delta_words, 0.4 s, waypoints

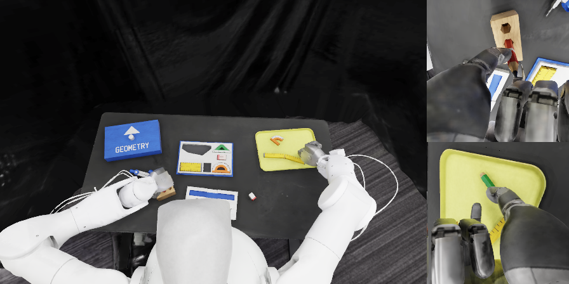R 456 1099 476, 37 68 64, 85 2 -52, 20, tips -43 -82 197, -41 -107 196, -22 -77 99, -3 -78 93, 16 -85 82. L -214 1051 287, -24 96 14, 59 3 81, 10, tips -43 82 193, -46 100 192, -28 75 100, -8 77 94, 9 86 86. Camera 1154, 0 90 43, 100 0 0

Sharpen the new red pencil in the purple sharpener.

R right 0 open 3t500500500i500500500m500500500 L up 31 tipaway 0 close 10t500500500r500500500l500500500
